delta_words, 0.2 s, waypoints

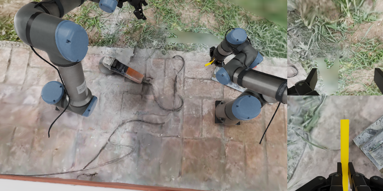R 427 1071 438, 0 100 0, 42 0 -91, 12. L 19 969 702, 50 87 -4, 7 0 100, 87. Camera 1122, 1 98 21, 100 -1 0

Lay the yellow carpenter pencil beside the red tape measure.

R right 1 up 1 away 1 tipaway 0 close 12 L right 0 tipaway 0 open 1
